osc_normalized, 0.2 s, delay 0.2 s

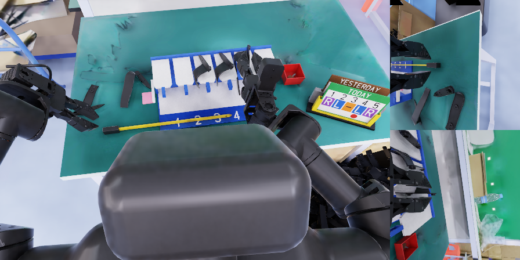R 582 -204 188, 98 -4 -18, -7 -99 -13, 23. L 458 291 75, 4 -49 -87, 100 7 0, 30. Camera 5 4 775, 50 -4 -87, -7 -100 0

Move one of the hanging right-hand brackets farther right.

[-0.103, 0.013, 0.070, -0.002, 0.030, 0.023, 0.54, 0.000, 0.000, 0.000, 0.000, 0.000, 0.000, 0.42]
